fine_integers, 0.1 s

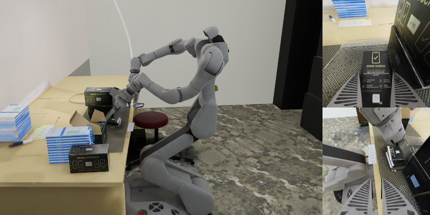R 198 -283 84, 10 64 -77, 99 -16 0, 24. L 364 -150 52, 66 -7 -75, -13 -99 -2, 84. Base. Camera 149 1792 823, -7 -94 -34, -100 8 0
19836,-28294,8424,-19743,-16873,-7231,2439,36415,-15039,5182,29044,-1962,11003,8398,0,0,0

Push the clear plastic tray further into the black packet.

19843,-28345,8430,-19743,-16873,-7231,2484,36390,-14938,4543,29227,-2002,10644,7923,0,2,-3
